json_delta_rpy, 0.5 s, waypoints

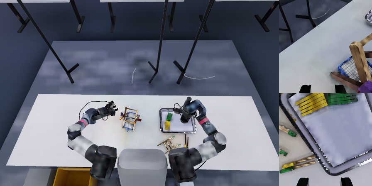R 366 -356 217, 0 0 -100, 87 -49 0, 35. L 485 248 174, 54 -68 -50, -78 -62 0, 24. Camera -103 4 1400, 53 2 -85, 2 -100 -1

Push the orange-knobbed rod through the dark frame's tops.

{"right": {"grip": 0.79}, "left": {"position": {"x": -67.4, "y": 0.3, "z": -23.1}, "rotation": {"roll": 4.3, "pitch": 2.7, "yaw": -18.2}, "grip": 0.52}}
